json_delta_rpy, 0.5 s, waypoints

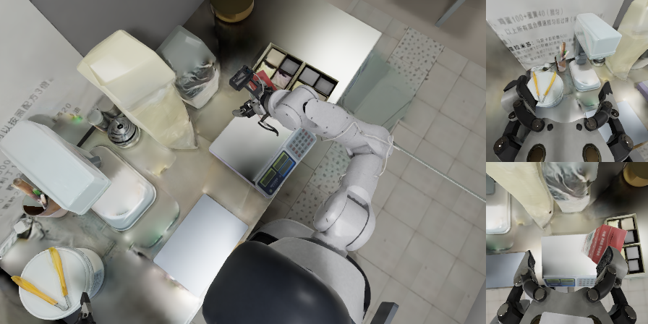R 423 -415 348, 68 -4 -73, -11 -99 -5, 121. L 460 343 431, 93 -26 -26, -27 -96 0, 121. Camera 201 -83 1214, 13 -18 -98, -82 -57 0

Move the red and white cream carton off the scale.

{"right": {"position": {"x": -25.5, "y": -87.7, "z": 13.5}, "rotation": {"roll": -3.3, "pitch": 8.5, "yaw": -17.9}}}
